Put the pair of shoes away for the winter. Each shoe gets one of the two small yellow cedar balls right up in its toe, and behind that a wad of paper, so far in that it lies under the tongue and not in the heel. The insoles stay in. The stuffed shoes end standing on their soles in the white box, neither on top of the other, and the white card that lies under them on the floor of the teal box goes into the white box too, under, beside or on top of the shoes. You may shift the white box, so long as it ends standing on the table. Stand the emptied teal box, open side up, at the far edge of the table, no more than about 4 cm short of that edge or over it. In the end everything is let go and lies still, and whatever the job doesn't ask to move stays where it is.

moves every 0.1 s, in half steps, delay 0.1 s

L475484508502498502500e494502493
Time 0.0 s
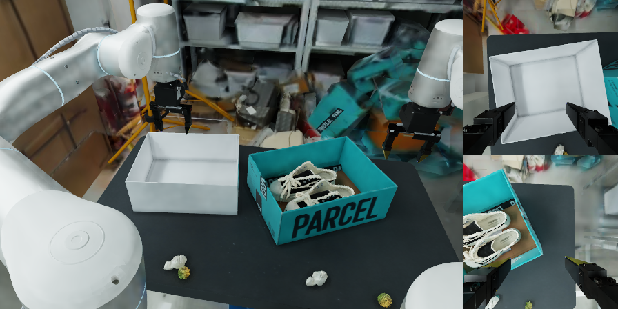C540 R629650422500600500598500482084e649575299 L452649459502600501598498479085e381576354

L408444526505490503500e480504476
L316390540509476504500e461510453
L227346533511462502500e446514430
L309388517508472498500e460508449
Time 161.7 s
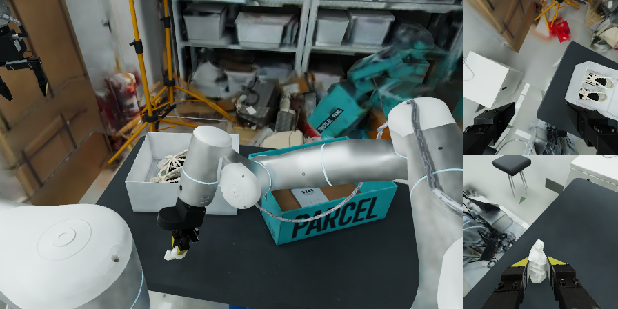C540 R462692384467591476455508589024e596593363 L355607442503600501596497527084e364581329

R574328705469530537500e577534460
R585342672474524541500e568534463
R570394614482516529500e543526474
R535454556493510514500e518512488
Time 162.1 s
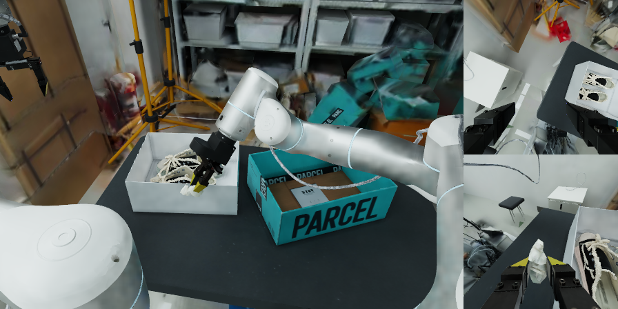C540 R475663414443575465465516592024e607598357 L355607442503600501596497527084e364581329

R508488517
hold
hold
hold
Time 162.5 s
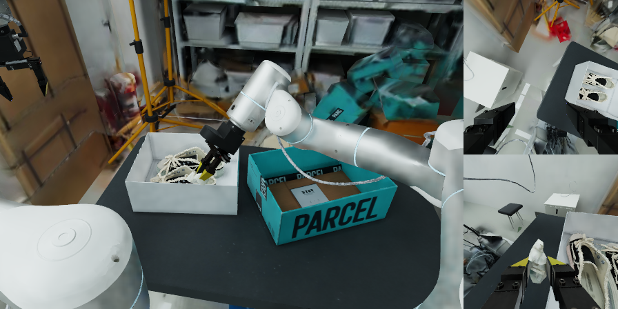C540 R476662416442574466466516593024e608598357 L355607442503600501596497527084e364581329

hold
R502504518501502496500e491492506
R508518564506510489500e467472519
R513532624512518479500e434452537
R515544669514524472500e400446549
R509550690518528469500e373454555
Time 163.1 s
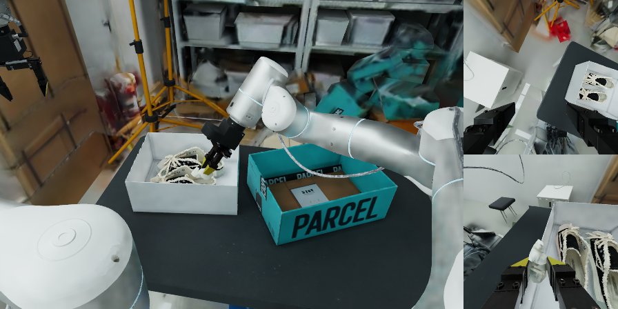C540 R479667431447581474475515596024e601593360 L355607442503600501596497527084e364581329

R505560689522528469500e358474552
R502566669520526469500e356496542
R502568639517522474500e368516531
R500558604514518481500e396528519
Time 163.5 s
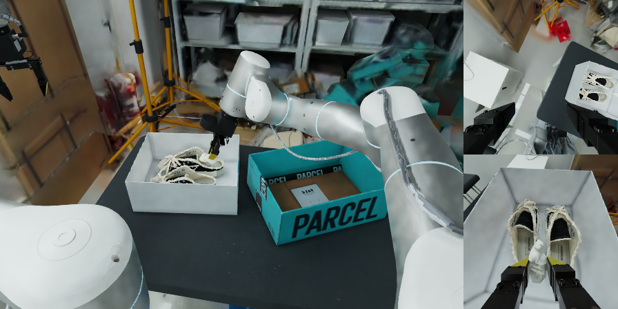C540 R482682467465593495496504600024e576589369 L355607442503600501596497527084e364581329

R502538565510512488500e435524510
R503518530505506495500e470512504
R501502512
hold
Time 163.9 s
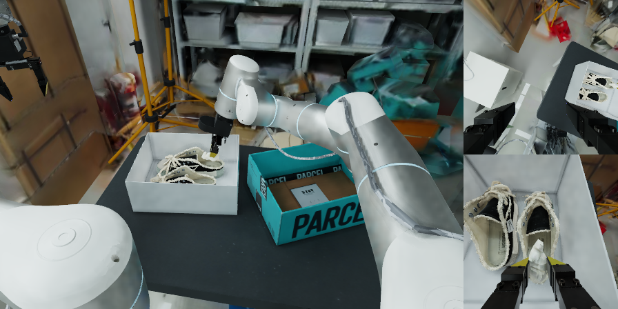C540 R482687475469595501502500600024e565592371 L355607442503600501596497527084e364581329

hold
hold
R496512501
R494524501
R493534497
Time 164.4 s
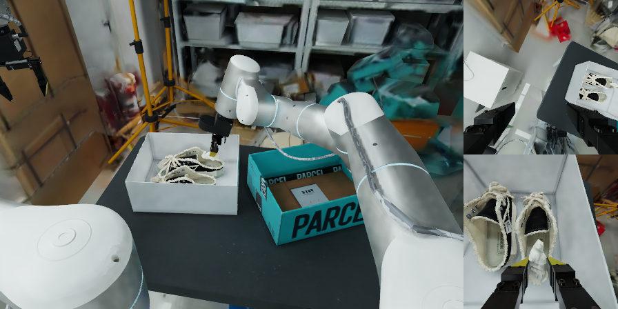C540 R482688476469595501503500600024e564592371 L355607442503600501596497527084e364581329

R493536495
R493536495
R493536497
R493532497
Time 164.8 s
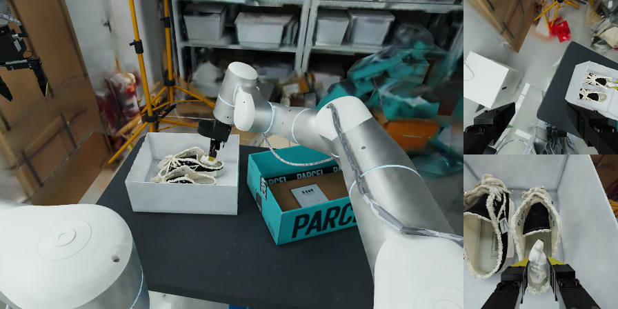C540 R480694476469595501502500600024e561595371 L355607442503600501596497527084e364581329

R487526497
R481522498500500502500
R473516500
R473514498499500504500
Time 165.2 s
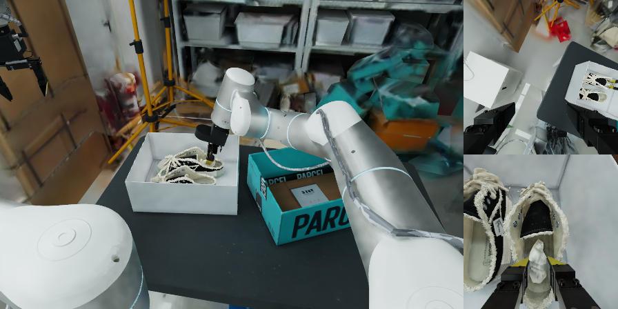C540 R477698476468595501503500600024e557597372 L355607442503600501596497527084e364581329

R469510499
R484508500500500502518
R489502498500498500518
R498500498500498500512
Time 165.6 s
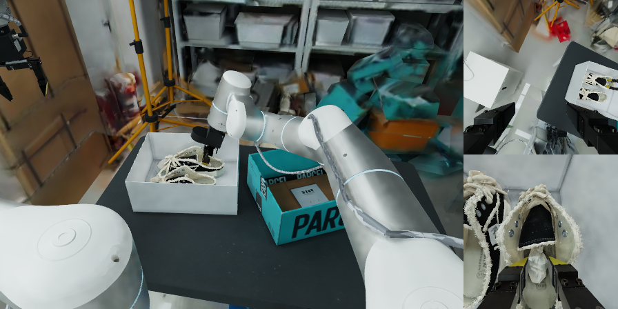C540 R473699476466594501503500600034e555599371 L355607442503600501596497527084e364581329

hold
hold
hold
R510498498
R522494497500500498500
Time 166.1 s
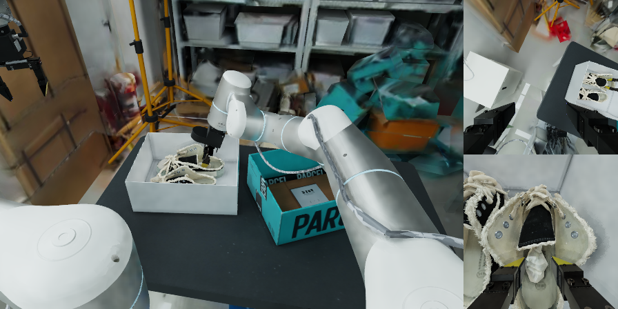C540 R473699476466594501502500600039e555598371 L355607442503600501596497527084e364581329

R533492499
R537492500
R539494500499500496500
R537494500
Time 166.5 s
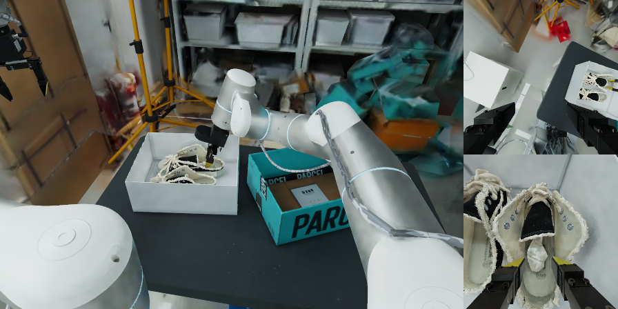C540 R478697475467594501502500600040e559596371 L355607442503600501596497527084e364581329

R535492501501500496500
R535494501
R522496499500502498494
R513500501500502498494
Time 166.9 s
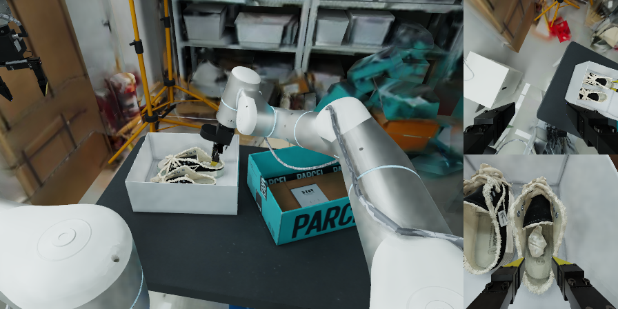C540 R483696475469595501502500600040e562594371 L355607442503600501596497527084e364581329

R504502499500500498488
R504502499500500498488
R502500500500500500488
R502500500500500500488
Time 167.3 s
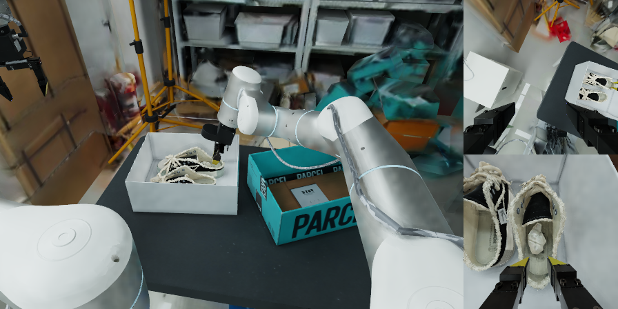C540 R484696475469595501503500600023e563594371 L355607442503600501596497527084e364581329

R502502500500500500488
R502502500500500500490
R502500500500500500493
R502500500500500500495
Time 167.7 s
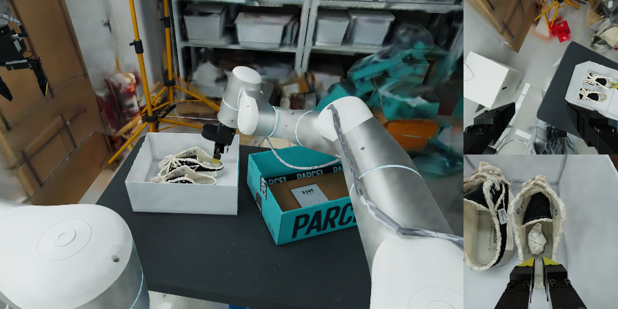C540 R484696475469595501503500600007e563594371 L355607442503600501596497527084e364581329

hold
hold
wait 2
R500512500
R498524500
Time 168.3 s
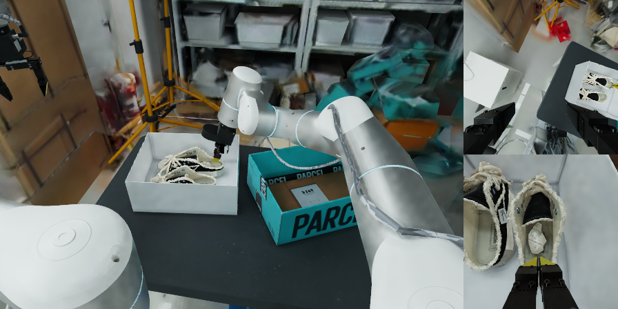C540 R484696475469595501503500600000e563594371 L355607442503600501596497527084e364581329

R498534498
R485528497498498500500
R477520497498498502500
R469508501501500504500
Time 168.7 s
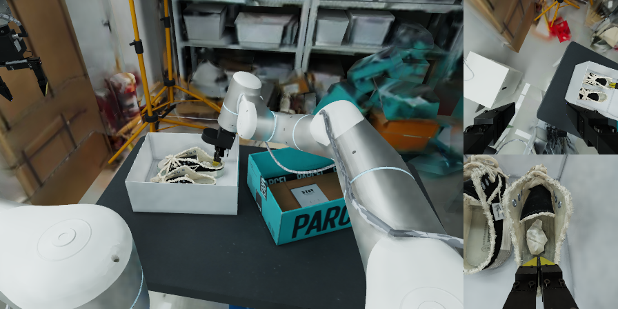C540 R483701475468595500502500600000e560596371 L355607442503600501596497527084e364581329

R466504501
R461500500499500504500
R459500501499500506500
R461500500
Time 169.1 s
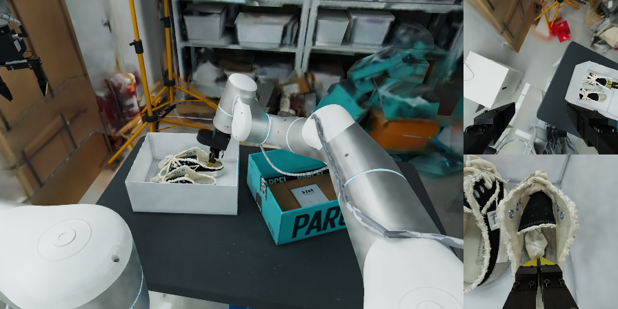C540 R477702476466594501502500600000e556599371 L355607442503600501596497527084e364581329

R463500500501500504500
R461500500
R463498500499500506500
R463498500
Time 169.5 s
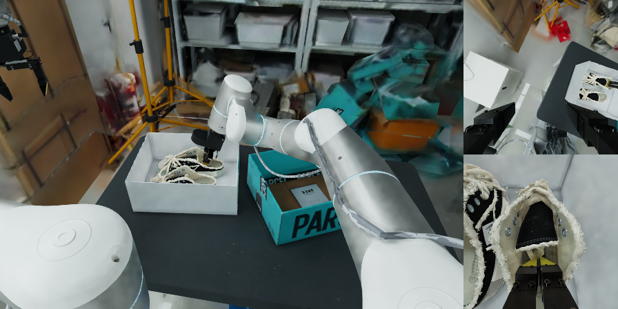C540 R471702476463593501502500600000e552601371 L355607442503600501596497527084e364581329

R466500501
R461500500501500504500
R461498498
R463498500499500504500
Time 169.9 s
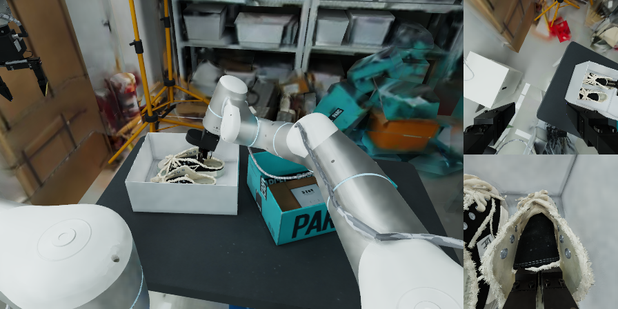C540 R466702476462592501502500600000e549603371 L355607442503600501596497527084e364581329

R461498500
R462498502501500504500
R485496499
R508490498
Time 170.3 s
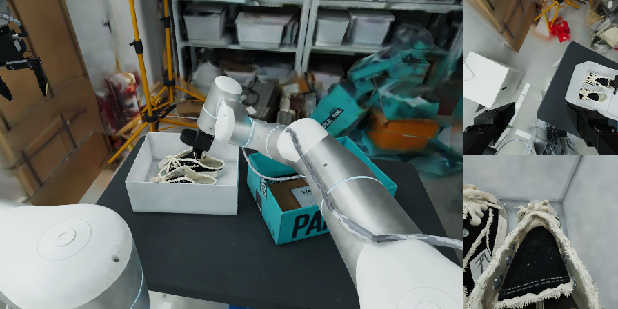C540 R460702476460592501502500600000e545605371 L355607442503600501596497527084e364581329

R518480500
R517470502
R512470499
R512472497
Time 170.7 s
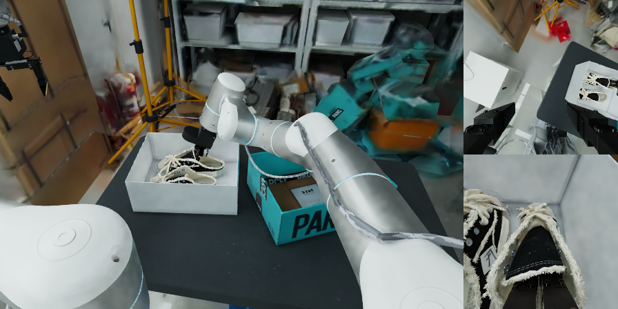C540 R463698476460592501502500600000e549602371 L355607442503600501596497527084e364581329

R512472497
R512470499500500498500
R512470499
R508474500
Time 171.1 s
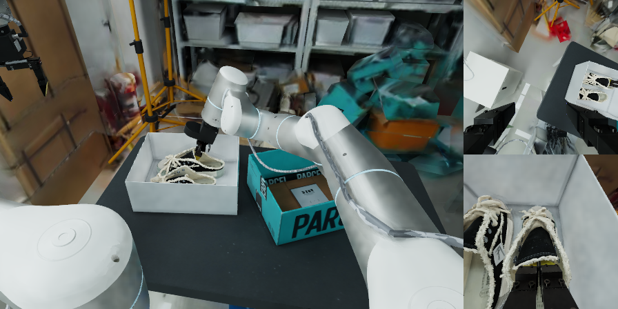C540 R465693476461592501502500600000e553598371 L355607442503600501596497527084e364581329

R510476498
R510474498500500498500
R510470498
R508468500
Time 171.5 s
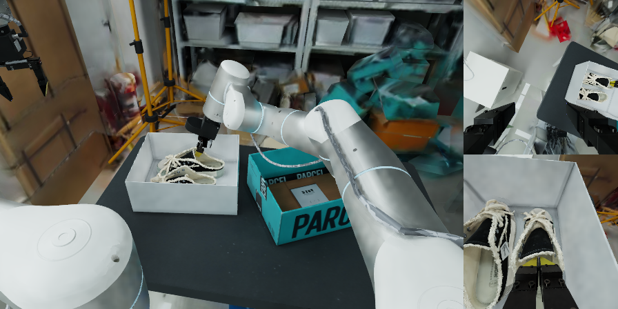C540 R467687476462592501502500600000e557595372 L355607442503600501596497527084e364581329

R510468500
R508472500500500498500
R496472501
R484472501500500498500
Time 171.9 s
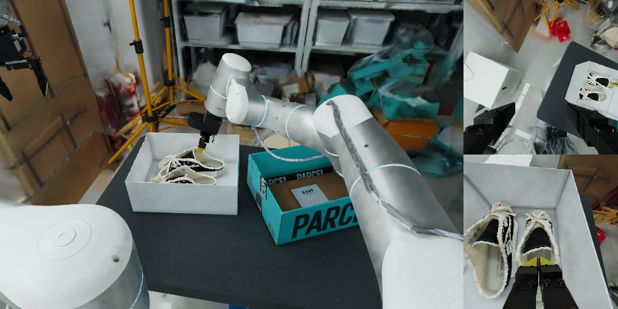C540 R470683475463593501502500600000e559594371 L355607442503600501596497527084e364581329

R474478504
R464484502500500498500
R463490500
R463496500
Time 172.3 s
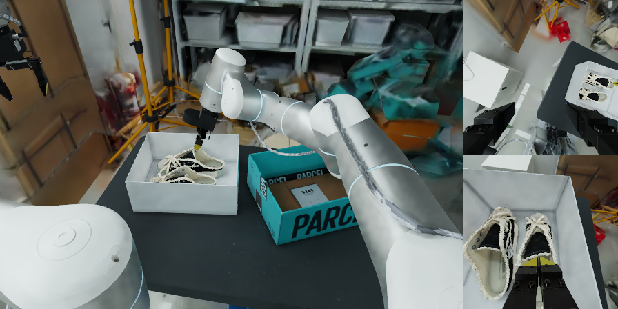C540 R466680476465594500502500600000e556594372 L355607442503600501596497527084e364581329

R472506502502500498500
R488518501
R498524498
R506528499
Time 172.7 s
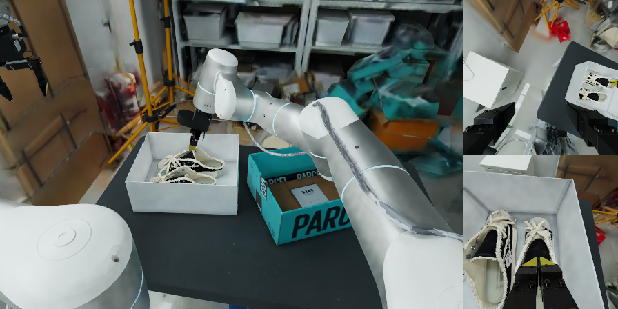C540 R462682476466594501502500600000e551595371 L355607442503600501596497527084e364581329

R508526498
R508524498
R508522498
R508520500
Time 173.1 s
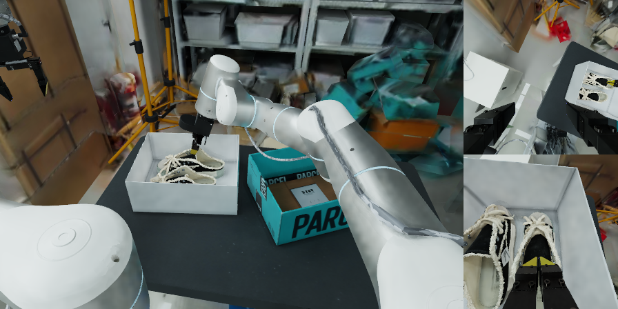C540 R464687476466594501502500600000e551596371 L355607442503600501596497527084e364581329

R506500499
R506480499
R504480499
R506480501498502502540
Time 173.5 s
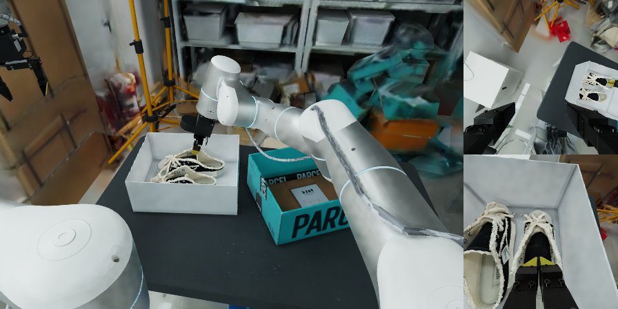C540 R465685476466594501502500600000e553596371 L355607442503600501596497527084e364581329

R506476499498500500540
R506468501500500500540
R505472503500502502535
R502486500500500502522
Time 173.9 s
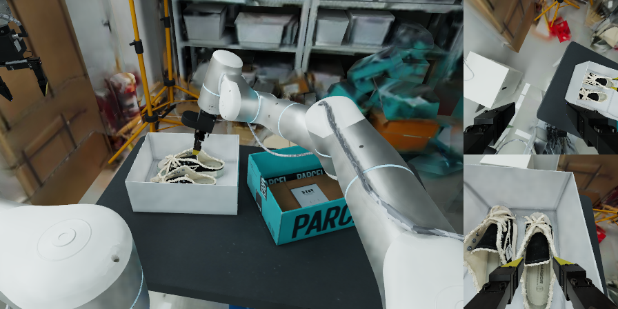C540 R466681476466594501503500600057e555594372 L355607442503600501596497527084e364581329

R500496498500500500509
R495498497
R496498499
hold
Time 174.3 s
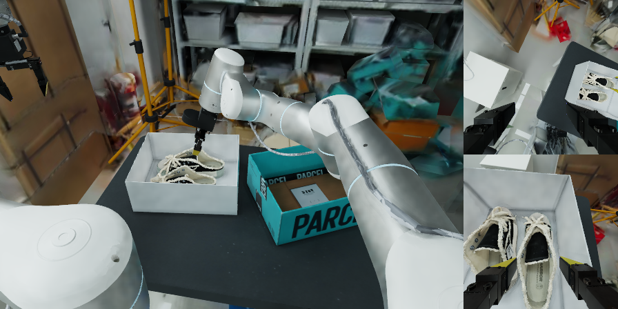C540 R467681476466594501503500600066e556594372 L355607442503600501596497527084e364581329

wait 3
R503496497e504498501
R524492489498496498500e526492498
R555486478495494497500e557484498
R584470471493492497500e589474493
R604454459494490499500e615468485
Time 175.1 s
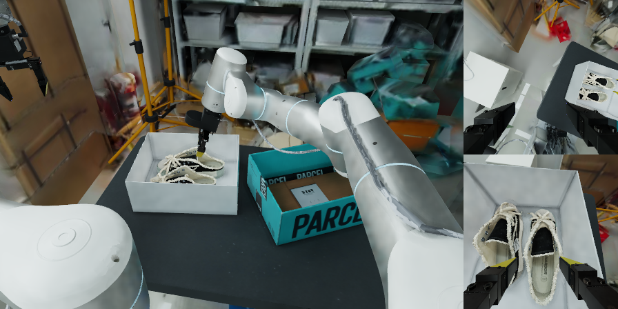C540 R475679471469595496498503600066e566591370 L355607442503600501596497527084e364581329

R617444446496488499500e638466474
R634444428495486497500e655470460
R649448412497484495500e664474444
R653440403499484496500e668478426
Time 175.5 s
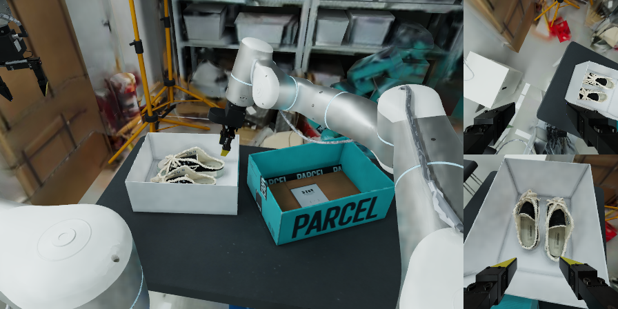C540 R496671460472596491490507599066e588586365 L355607442503600501596497527084e364581329

R651436393503484495500e665486411
R649442387505486493500e656494398
R643448385506486490500e643502389
R633456389508488490500e626508384
